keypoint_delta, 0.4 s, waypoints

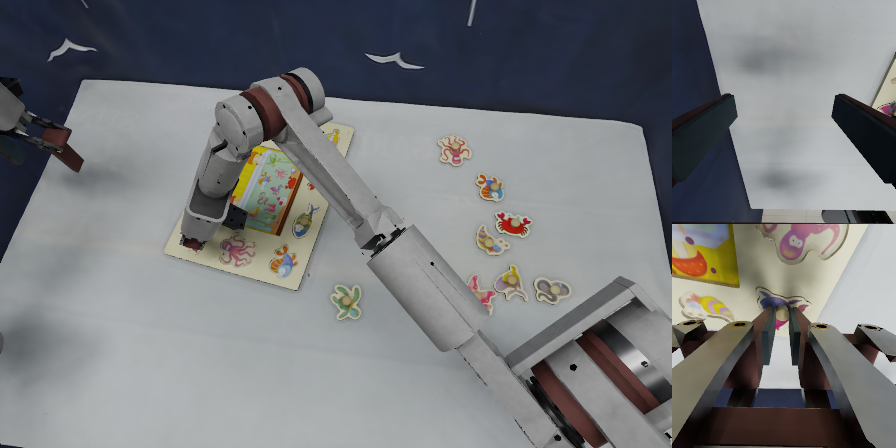R -245 559 234, -47 88 5, -14 -1 -99, 12. L -430 474 312, -1 100 1, 99 1 -16, 78. Camera 585, -5 91 40, 100 5 0

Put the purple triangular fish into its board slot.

R500500500503500514499500487 L502500501500500499500500500
